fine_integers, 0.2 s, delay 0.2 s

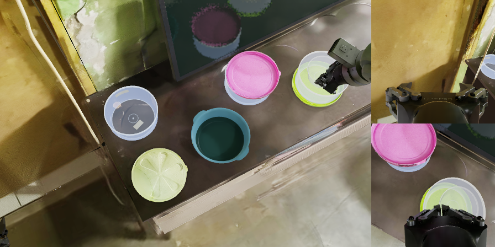R 441 -533 64, 38 1 -92, 49 -85 20, 4. L 419 346 228, 78 -21 -58, -26 -97 0, 102. Camera 108 32 1093, 34 -17 -92, -44 -90 0
44068,-53256,6384,28686,8283,5728,399,41907,34551,22757,26702,-3474,13660,10180

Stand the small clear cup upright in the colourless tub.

44160,-53342,5335,28664,8279,5718,0,41907,34551,22756,26701,-3474,13660,10180
